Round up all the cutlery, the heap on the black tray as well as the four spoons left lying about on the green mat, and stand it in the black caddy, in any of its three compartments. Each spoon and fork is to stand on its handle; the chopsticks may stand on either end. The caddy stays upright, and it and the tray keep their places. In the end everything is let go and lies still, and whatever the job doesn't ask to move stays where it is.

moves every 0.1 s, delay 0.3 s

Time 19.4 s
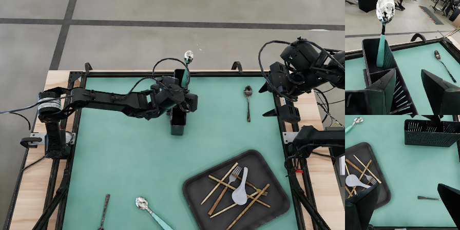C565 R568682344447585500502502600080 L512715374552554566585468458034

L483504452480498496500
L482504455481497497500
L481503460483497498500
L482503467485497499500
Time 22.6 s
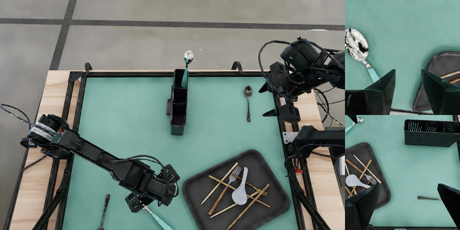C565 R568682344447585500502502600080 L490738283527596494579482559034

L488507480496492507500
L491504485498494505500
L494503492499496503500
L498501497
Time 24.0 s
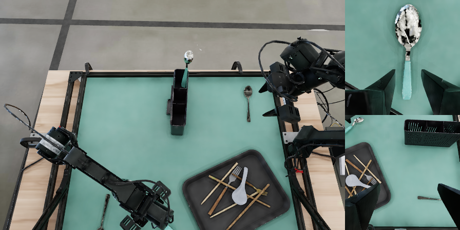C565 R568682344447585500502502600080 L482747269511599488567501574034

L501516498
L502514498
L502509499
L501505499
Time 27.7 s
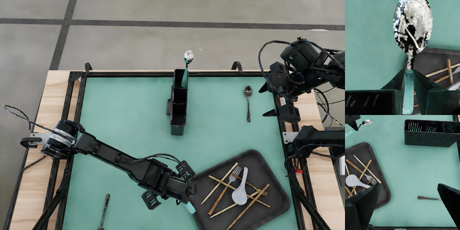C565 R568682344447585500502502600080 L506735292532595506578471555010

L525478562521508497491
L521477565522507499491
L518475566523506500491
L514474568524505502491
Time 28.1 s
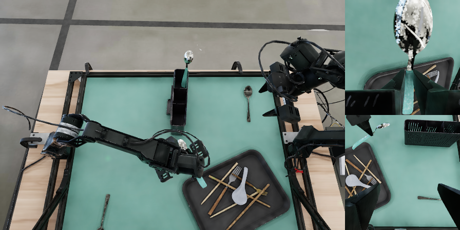C565 R568682344447585500502502600080 L518727314541588525581453535010

L508474570524504504491
L503474569523502507491
L499473568523501508491
L495473566522500510491
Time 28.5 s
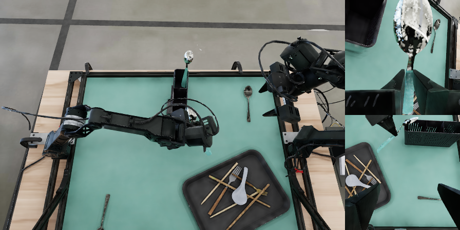C565 R568682344447585500502502600080 L524717341542577548584447512010

L490474563520499511491
L486475560519498512491
L484476556517497513491
L483476551516496513491
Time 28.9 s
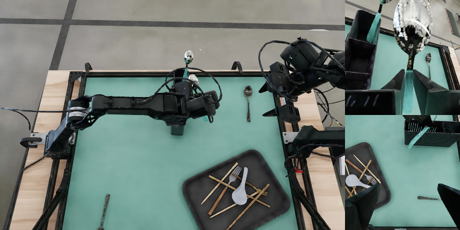C565 R568682344447585500502502600080 L523706368535564569590457495010

L482478546514496513491
L480480541512496513491
L481482536510496512491
L482484531508496510491
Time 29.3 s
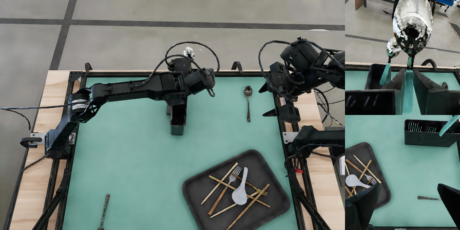C565 R568682344447585500502502600080 L517697390521551583596475491010

L485488526507496509491
L487490520505497507491
L490492514504497505491
L495496507502499503491
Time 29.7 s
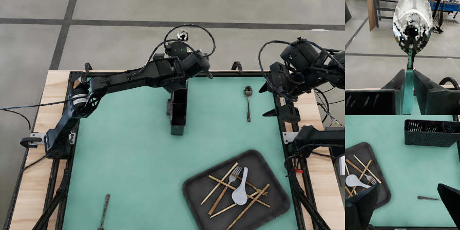C565 R568682344447585500502502600080 L509690404509542590599491494010

L498498503
hold
hold
hold
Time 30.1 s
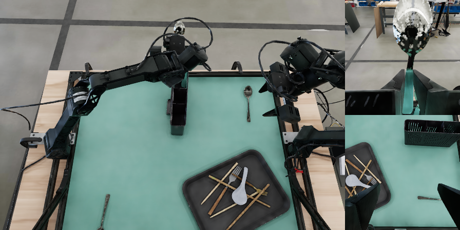C565 R568682344447585500502502600080 L506687409504539592600498496010

hold
L501506499
L501511499
L500516500
L500515500
L500514500
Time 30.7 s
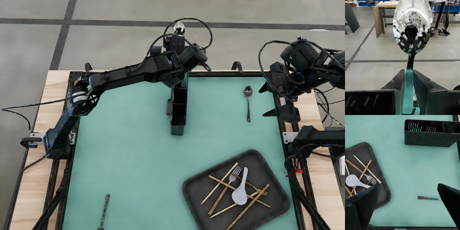C565 R568682344447585500502502600080 L506689409504539592600498496010

L500514500
L500515500
L501513500
L500513500
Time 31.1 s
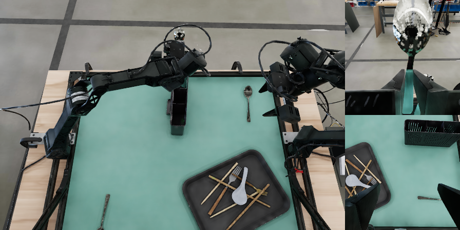C565 R568682344447585500502502600080 L506695409504539592600498496010

L500515499
L500517500
L501515500
L501515500
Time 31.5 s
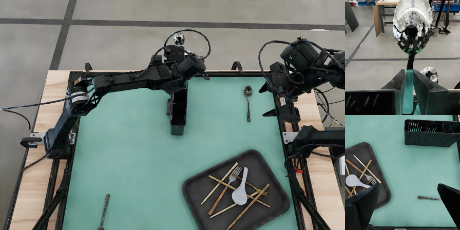C565 R568682344447585500502502600080 L506700409505539592600498496010

L501515500
L500516500
L500515499
L500513500
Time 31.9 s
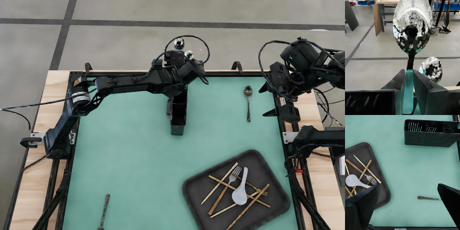C565 R568682344447585500502502600080 L506706409505539592600498496010

L500515500
L500516501
L501516500
L501516500
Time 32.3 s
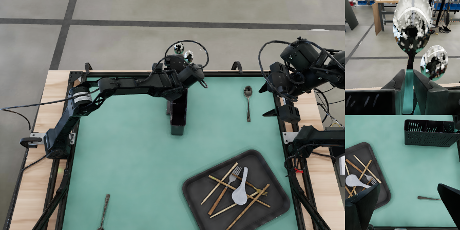C565 R568682344447585500502502600080 L506712409505539592600498496010

L500516500
L500516499
L500515500
L500510500
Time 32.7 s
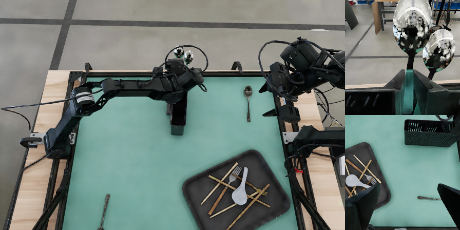C565 R568682344447585500502502600080 L506718409505539592600498496010

L500506499
L500503499500500500514
L500502500500500500512
L500501500500500500510
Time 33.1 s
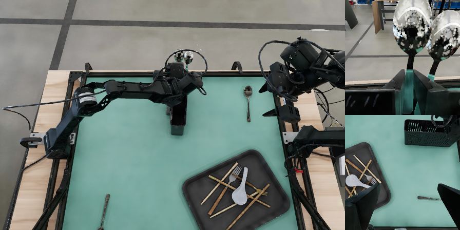C565 R568682344447585500502502600080 L506723408505539592600498496010

hold
hold
hold
L500496496
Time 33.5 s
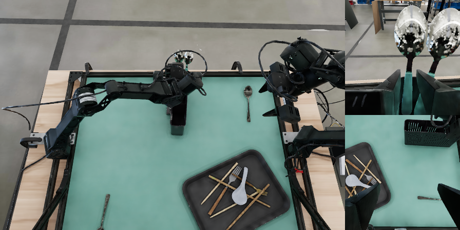C565 R568682344447585500502502600080 L506723408505538592600498496021

L499491493
L499489492
L499488492500499500507
L499488492500499500507
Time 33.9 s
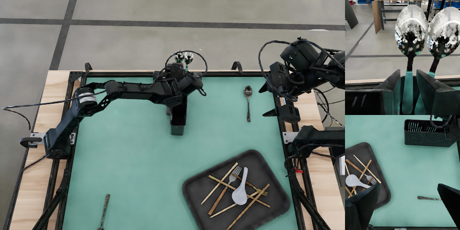C565 R568682344447585500502502600080 L506722407504539592600499496021

L500486491
L499487491
L499491494
L499492494
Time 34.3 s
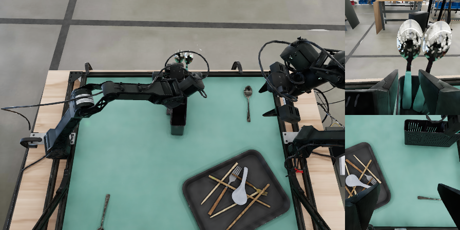C565 R568682344447585500502502600080 L506718404504539592600499497028

L500489493
L500487491
L499487492
L499490494
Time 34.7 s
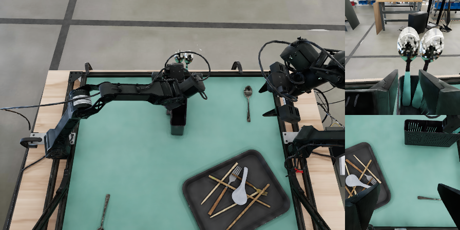C565 R568682344447585500502502600080 L506714401504539592600499496028

L500496498
hold
hold
hold
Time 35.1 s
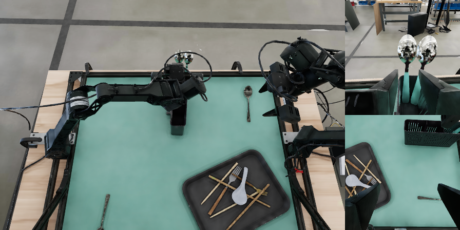C565 R568682344447585500502502600080 L506710398504539592600499496028

hold
L502501496499502501500
L506503486498506505500
L512508471497512509500
L517511455495518514500
L520515440494523519500
L518518427494528523500
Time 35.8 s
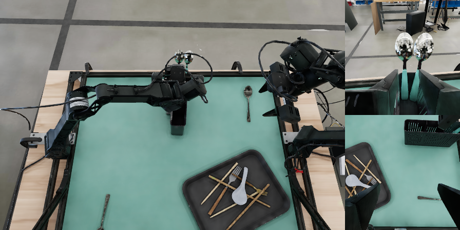C565 R568682344447585500502502600080 L507710395507540591600502491028

L514520415494533526500
L508522405495538528500
L498524399496541530500
L487524393498545531500
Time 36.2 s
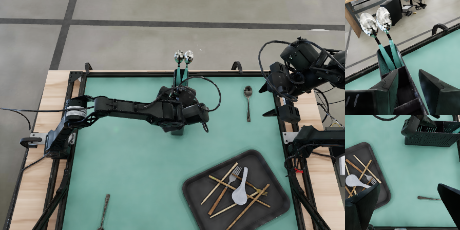C565 R568682344447585500502502600080 L515717369524552582587526458028

L474524391499547532500
L461523394501548532500
L449521399502549531500
L438520408502549530500
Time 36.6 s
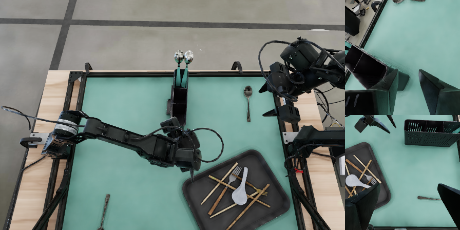C565 R568682344447585500502502600080 L513727326540570559532549419028

L429517418503548529500
L424514430504547528500
L423511441504545525500
L424508454504542523500
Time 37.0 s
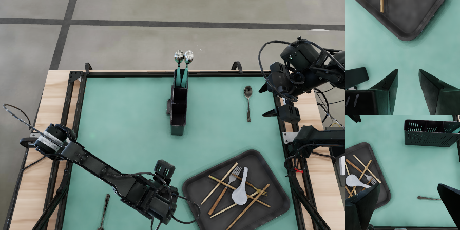C565 R568682344447585500502502600080 L490735286537587532454548425028

L427506465504538521500
L434503475503533519500
L442502483502528516500
L454501490502522512500
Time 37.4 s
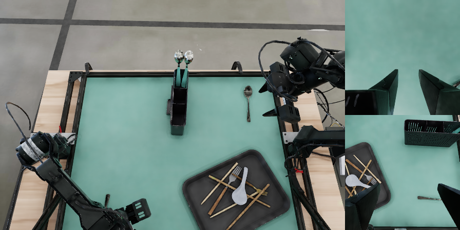C565 R568682344447585500502502600080 L459739264521596519408525471028

L466501494502516509500
L480500497501510505500
L492500500500504503500
hold
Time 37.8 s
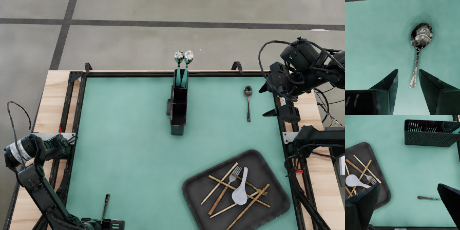C565 R568682344447585500502502600080 L438739257507598517400506507028

hold
hold
hold
hold
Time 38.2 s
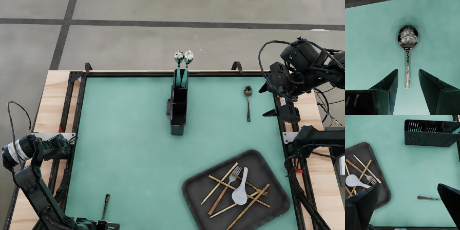C565 R568682344447585500502502600080 L434739257505598517401502513028

L500506501
L500512501
L499515502500499500500
L499515503
L499515502
L499516502500499500500
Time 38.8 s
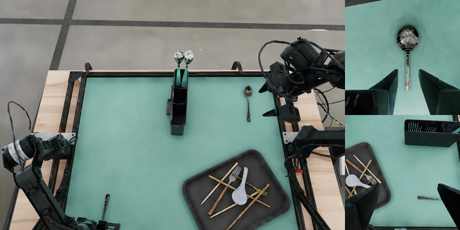C565 R568682344447585500502502600080 L434742258505598517401502513028

L499514502
L500513502
L500513502
L500513503
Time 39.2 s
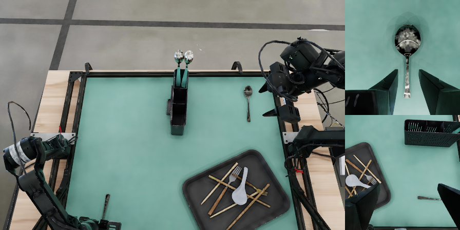C565 R568682344447585500502502600080 L434748258505598517401503512028

L501511502
L500510501
L500506501
L500504501
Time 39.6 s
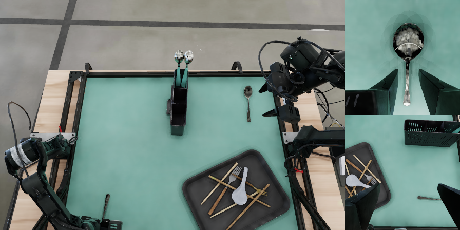C565 R568682344447585500502502600080 L434753259505598517401503511028

L500504501
L500503501500500500472
L500501501501499500472
L500500500501500500485
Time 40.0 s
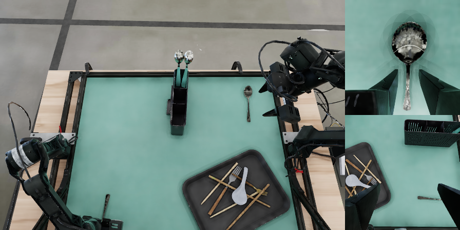C565 R568682344447585500502502600080 L434755260505598517401503511028

hold
hold
hold
L500495500
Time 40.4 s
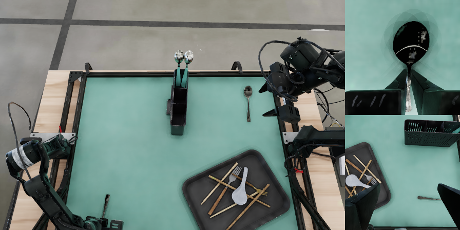C565 R568682344447585500502502600080 L434755260505598517401503511005

L500488500
L500484500
L500485500
L500486500
L500492500
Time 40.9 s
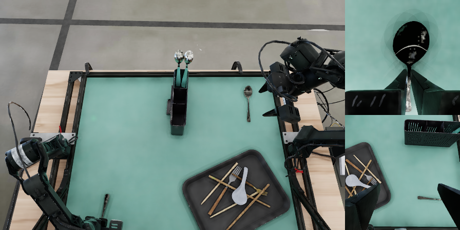C565 R568682344447585500502502600080 L434753260504598517401503511005

L500497500
hold
hold
L505498501499498499496
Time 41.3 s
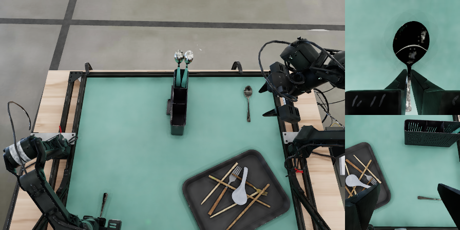C565 R568682344447585500502502600080 L434748260504598517401502511005

L517495504497491496496
L535491510494482491496
L552486518490473486496
L564480529488466483496
L572474541487460480496
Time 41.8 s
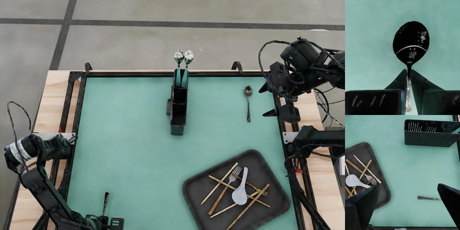C565 R568682344447585500502502600080 L438747261507599515400506503005

L575468555487455477496
L573462569487452475496
L567458582487451474496
L555455591487452473496
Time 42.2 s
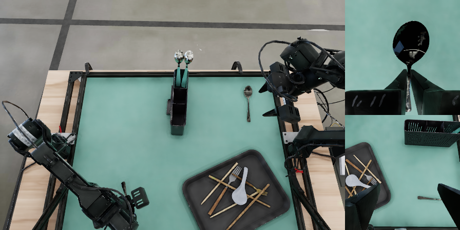C565 R568682344447585500502502600080 L465739274526596507416527453005

L541454596488454472496
L527455594490457473496
L514459586492462476496
L504465572494470480496
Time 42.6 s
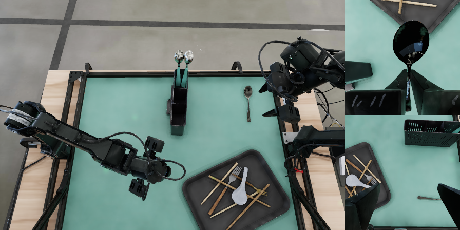C565 R568682344447585500502502600080 L491722307553583519477535409005

L499473555496478485496
L498483533498487491496
L499492512499494496496
L500498502
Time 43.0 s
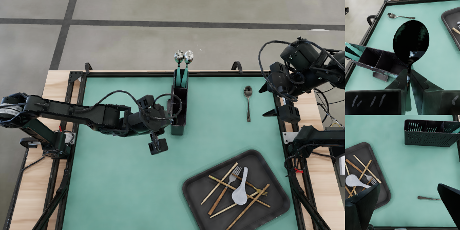C565 R568682344447585500502502600080 L497706340562567540533524409005

hold
hold
hold
hold
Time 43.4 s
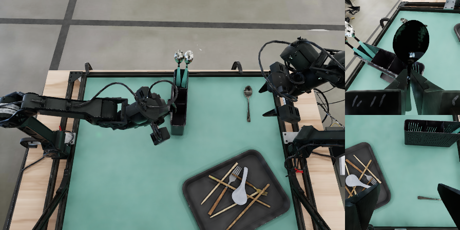C565 R568682344447585500502502600080 L497703345562564544541521411005

hold
L506497511500497498496
L521489539499487491496
L533482576497476482496
L534478605497468476496
L525479617498467474496
L511484606500472478496
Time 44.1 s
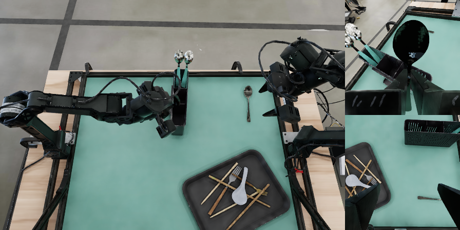C565 R568682344447585500502502600080 L502700356562560551553516417005

L501491572501482485496
L499496529501492494496
L500500505
hold
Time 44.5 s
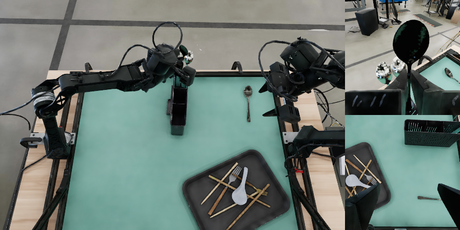C565 R568682344447585500502502600080 L510693399552542574584492446005

hold
hold
hold
L501506499
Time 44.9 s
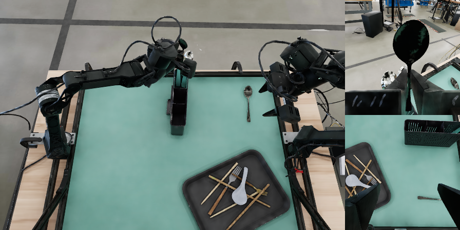C565 R568682344447585500502502600080 L510692403550540577585491449005

L500512500
L500516500
L500516501
L501515499
L500514500
L500512500
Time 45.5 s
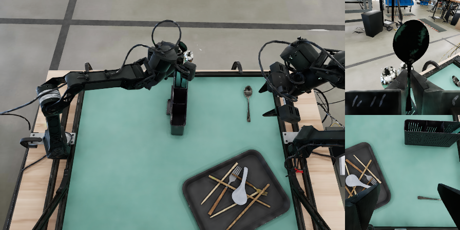C565 R568682344447585500502502600080 L510697403550540577585491449005

L500512500
L499514501
L500515501
L500516500
